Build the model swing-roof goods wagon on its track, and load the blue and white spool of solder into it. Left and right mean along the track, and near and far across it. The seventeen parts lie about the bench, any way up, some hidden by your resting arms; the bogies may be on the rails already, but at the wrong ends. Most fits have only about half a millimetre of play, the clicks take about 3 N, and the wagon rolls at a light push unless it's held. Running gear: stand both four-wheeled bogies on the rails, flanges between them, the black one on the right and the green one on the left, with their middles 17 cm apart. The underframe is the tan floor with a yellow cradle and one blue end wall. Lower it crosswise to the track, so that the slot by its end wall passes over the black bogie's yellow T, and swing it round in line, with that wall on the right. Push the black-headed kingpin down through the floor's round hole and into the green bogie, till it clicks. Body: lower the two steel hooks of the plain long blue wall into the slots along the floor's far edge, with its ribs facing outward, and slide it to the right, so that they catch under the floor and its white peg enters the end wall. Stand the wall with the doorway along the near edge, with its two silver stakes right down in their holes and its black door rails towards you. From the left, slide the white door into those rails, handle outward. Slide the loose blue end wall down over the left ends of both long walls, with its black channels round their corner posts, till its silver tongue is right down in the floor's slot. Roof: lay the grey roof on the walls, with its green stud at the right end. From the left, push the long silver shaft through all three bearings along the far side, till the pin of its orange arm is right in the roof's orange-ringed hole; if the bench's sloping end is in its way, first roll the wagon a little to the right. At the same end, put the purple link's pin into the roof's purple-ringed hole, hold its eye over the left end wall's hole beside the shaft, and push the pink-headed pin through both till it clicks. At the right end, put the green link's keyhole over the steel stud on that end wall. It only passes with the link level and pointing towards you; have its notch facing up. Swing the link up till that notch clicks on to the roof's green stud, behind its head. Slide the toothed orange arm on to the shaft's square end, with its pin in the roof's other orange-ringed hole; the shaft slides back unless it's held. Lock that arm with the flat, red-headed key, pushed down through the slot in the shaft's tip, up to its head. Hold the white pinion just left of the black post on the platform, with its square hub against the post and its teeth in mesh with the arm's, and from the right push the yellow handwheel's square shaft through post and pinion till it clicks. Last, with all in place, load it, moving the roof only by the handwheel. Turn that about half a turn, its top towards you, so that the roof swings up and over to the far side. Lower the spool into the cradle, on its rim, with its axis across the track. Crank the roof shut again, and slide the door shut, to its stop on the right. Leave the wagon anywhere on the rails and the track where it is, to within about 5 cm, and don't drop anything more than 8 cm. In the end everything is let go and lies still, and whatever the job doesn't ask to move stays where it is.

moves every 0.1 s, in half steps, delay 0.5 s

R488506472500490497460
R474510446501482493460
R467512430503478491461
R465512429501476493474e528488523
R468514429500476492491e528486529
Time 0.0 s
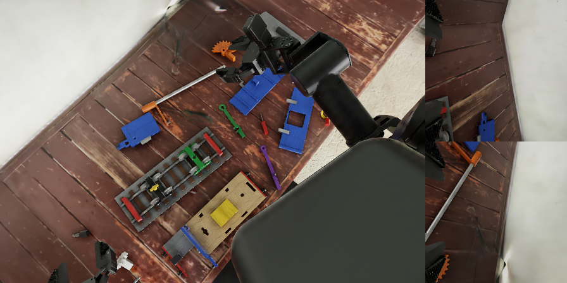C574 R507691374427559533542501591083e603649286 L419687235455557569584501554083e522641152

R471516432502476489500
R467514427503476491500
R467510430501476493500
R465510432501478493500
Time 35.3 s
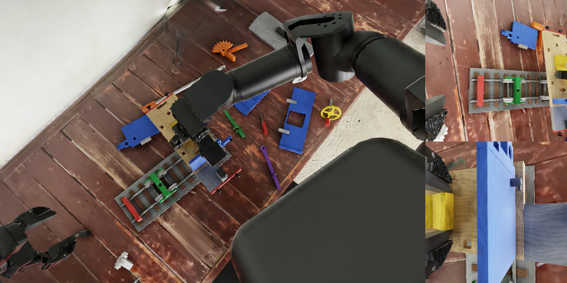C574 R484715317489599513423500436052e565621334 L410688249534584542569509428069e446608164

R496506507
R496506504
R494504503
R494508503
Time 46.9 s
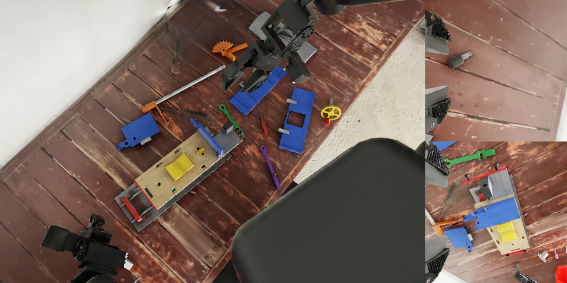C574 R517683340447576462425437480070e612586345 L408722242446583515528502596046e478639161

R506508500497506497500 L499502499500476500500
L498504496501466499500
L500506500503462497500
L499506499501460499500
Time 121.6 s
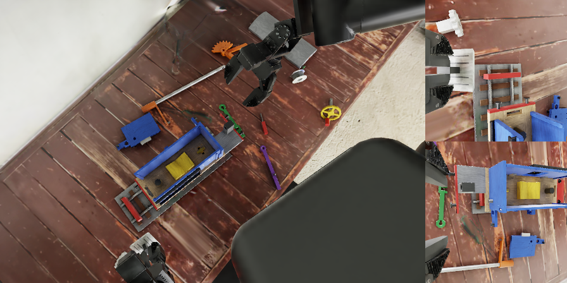C574 R518688341453585474440491580070e619587341 L457712233462580546578501562010e460606140

L505498524526498522491
L503498520529498522491
L503502517528498520491
L501504517526498522491
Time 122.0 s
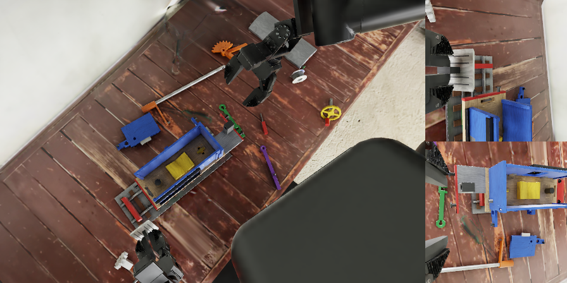C574 R518688341453585474440491580070e619587341 L457710242450561561578501563010e467616141

L495504520517498516491
L495510517509498508491
L492506514504500504491
L493504513
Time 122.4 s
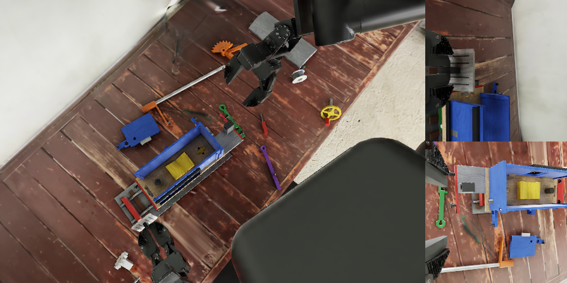C574 R518688341453585474440491580070e619587341 L458709247441539571577500564010e475626145

L490504513
L492504514
L495502511
L500500508
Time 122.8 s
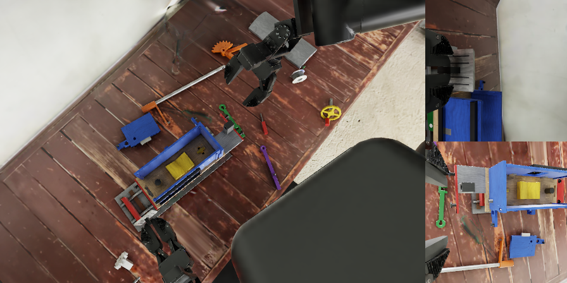C574 R518688341453585474440491580070e619587341 L458710250438528574577499564010e481634149

L500500506
hold
L494500500
L494498500
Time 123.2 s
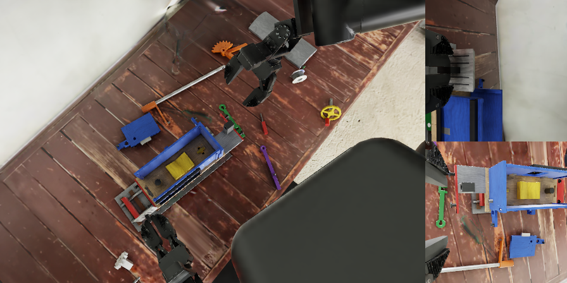C574 R518688341453585474440491580070e619587341 L458711252439527574577500564010e481635151

hold
hold
hold
hold
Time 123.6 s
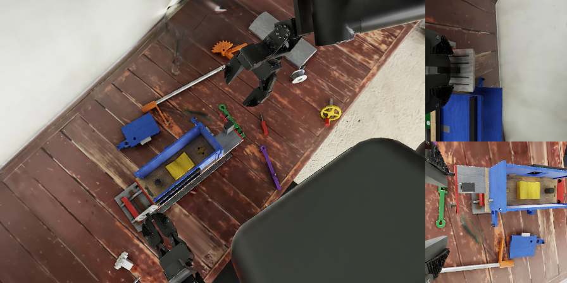C574 R518688341453585474440491580070e619587341 L458711253438527574577500564010e482636151

hold
L503500500
L504498501501498501491
L509498505
L513502507
L511504505
L511504505
L510504504
L511502505
L514502505
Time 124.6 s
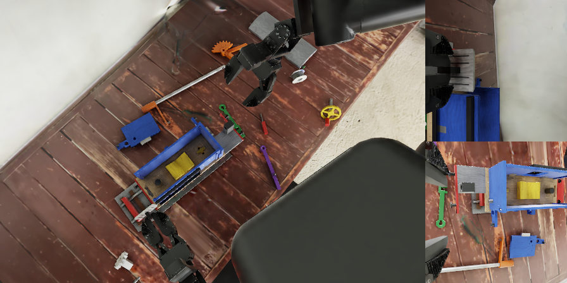C574 R518688341453585474440491580070e619587341 L458710254437526574576500565010e482636152

L519502509
L522502512
L525502515
L500500500500500500491
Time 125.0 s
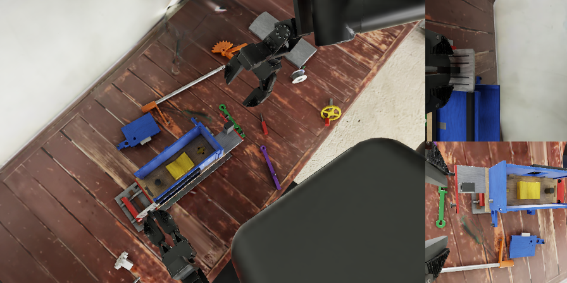C574 R518688341453585474440491580070e619587341 L459710255437526573576500565010e483637153

hold
hold
hold
hold
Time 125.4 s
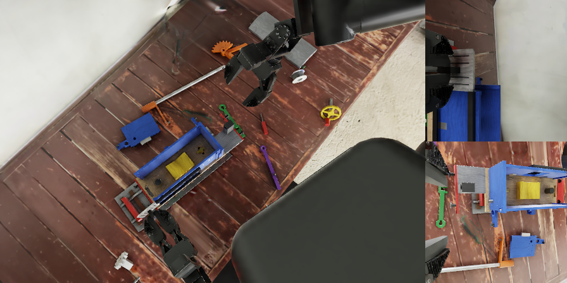C574 R518688341453585474440491580070e619587341 L460710255436526572575501566010e483637153

L499500499
L496500496
L498500493501502499491
L501502490500504497491
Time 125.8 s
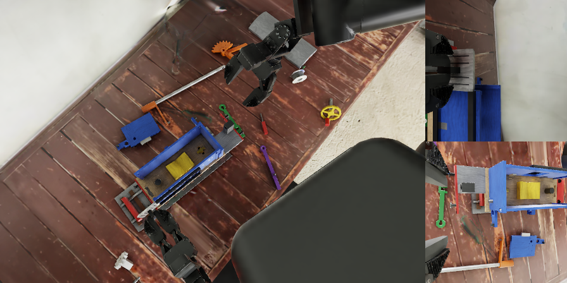C574 R518688341453585474440491580070e619587341 L460710255436526572575501566010e483637153

L504504493
L507504498
L510502504
L510502504
L510502504
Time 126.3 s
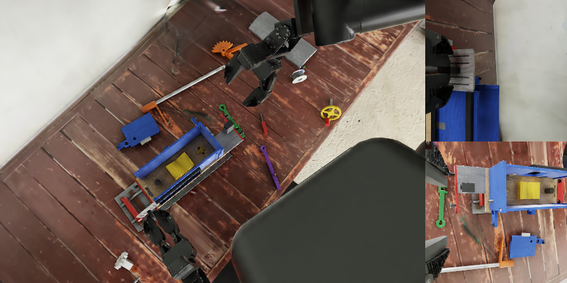C574 R518688341453585474440491580070e619587341 L459710255437526574576500565010e483637152

L511502505
L516502509
L520502514
L523502516
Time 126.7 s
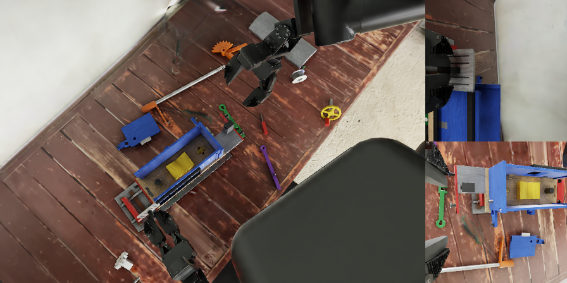C574 R518688341453585474440491580070e619587341 L460710255438526574576500565010e483636152

L527502518
L500500500500500500491
hold
L494500495
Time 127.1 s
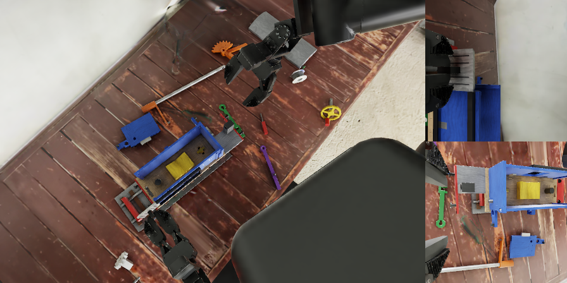C574 R518688341453585474440491580070e619587341 L460710255436526572575500566010e483637152

hold
hold
L501500501499500501491
L503500503496502502491
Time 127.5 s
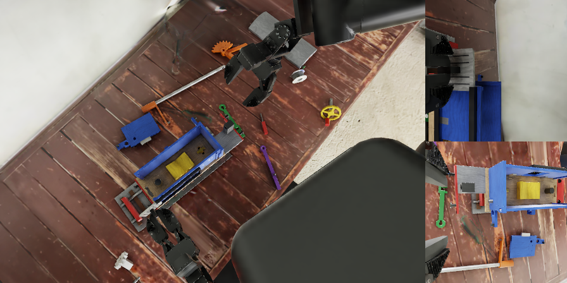C574 R518688341453585474440491580070e619587341 L461710256437526573575500566010e483637153

L509500508
L509498511
L513500512
L515498514
L512498511
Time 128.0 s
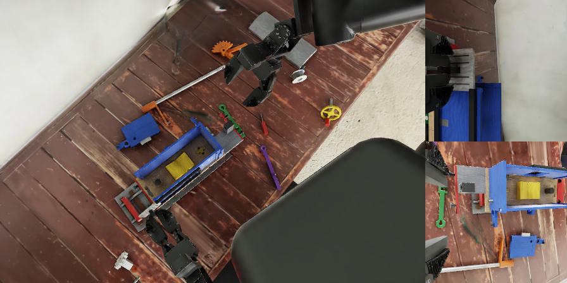C574 R518688341453585474440491580070e619587341 L461710256437527573576502565010e483637153

L512498511
L513500512
L516498512
L514498511
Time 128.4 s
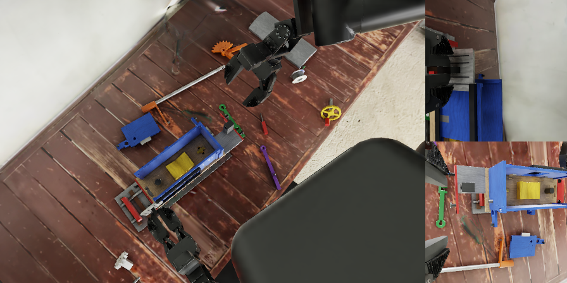C574 R518688341453585474440491580070e619587341 L463710257437528572576502565010e484638153

L512500511
L512500511
L512500511
L513500512
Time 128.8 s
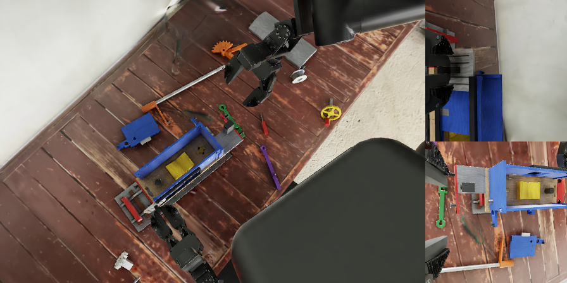C574 R518688341453585474440491580070e619587341 L465710259437527573576502565010e484638154

L516500512
L512498511
L510500510
L512500511
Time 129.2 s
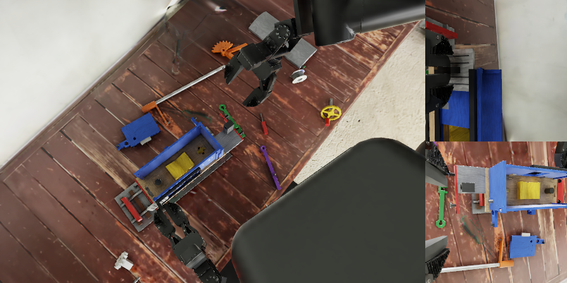C574 R518688341453585474440491580070e619587341 L467710261437527573576502565010e485639155

L514500511
L514500511
L510500510
L512500511
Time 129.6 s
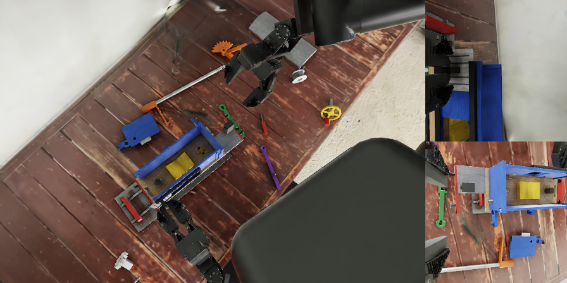C574 R518688341453585474440491580070e619587341 L469710262437528572576502565010e486640156

L512500511
L514500511e516506504
L517498514e519508504
L519498515
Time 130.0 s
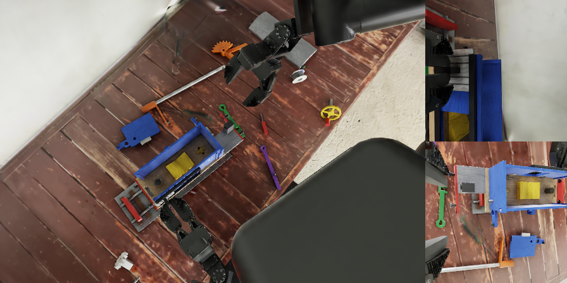C574 R518688341453585474440491580070e619587341 L471710264437527573576502565010e488641157

L522498518
L500500500500500500491
hold
hold
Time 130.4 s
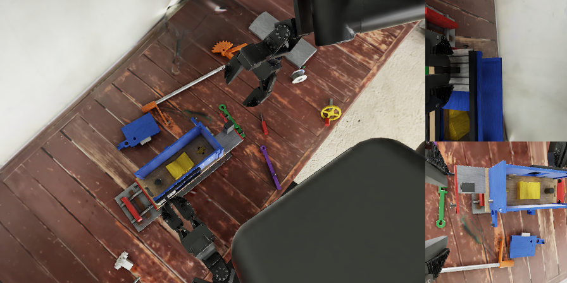C574 R518688341453585474440491580070e619587341 L471711265436527571575503566010e489642158

hold
hold
L504500504501502499491
L509500505503502497491
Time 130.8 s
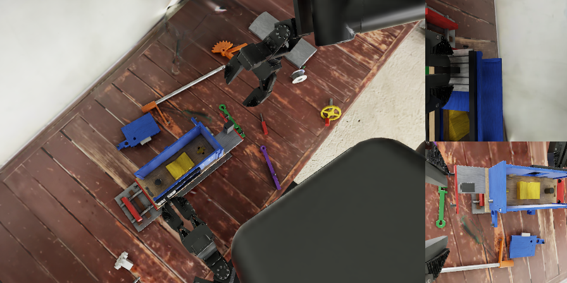C574 R518688341453585474440491580070e619587341 L471711265435527571575503567010e490642158

L513500510
L513500510
L514500511
L516500512
L519500515
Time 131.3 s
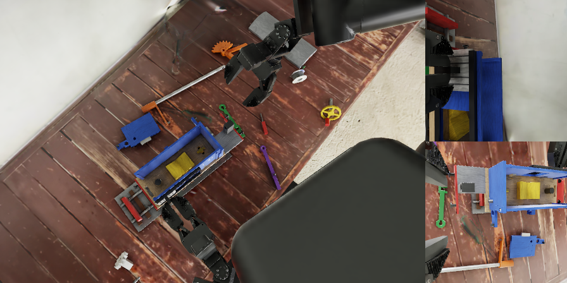C574 R518688341453585474440491580070e619587341 L472710265436527572575502566010e490642158

L500500500500500500491
hold
hold
hold
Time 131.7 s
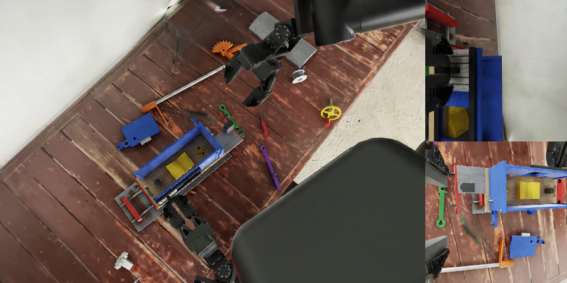C574 R518688341453585474440491580070e619587341 L472711266435527571574502567010e490643158

hold
L506500505
L512500508501502499491
L514500511
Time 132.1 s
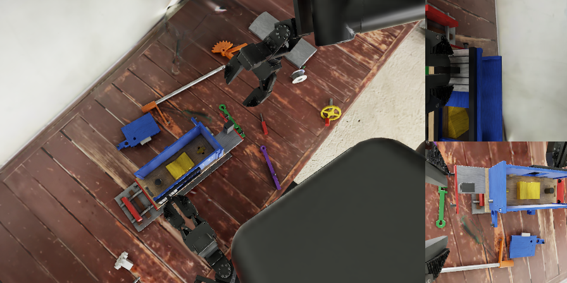C574 R518688341453585474440491580070e619587341 L472711266435527571574502567010e491643159

L512500508
L506502505
L503502503
hold
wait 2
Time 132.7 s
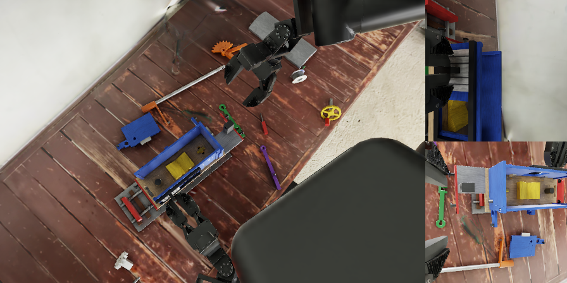C574 R518688341453585474440491580070e619587341 L475710268436527572575501566010e491643159

L500500500500500500518
L503500500500500500518
L503500500500500500515
L500500500500500500507
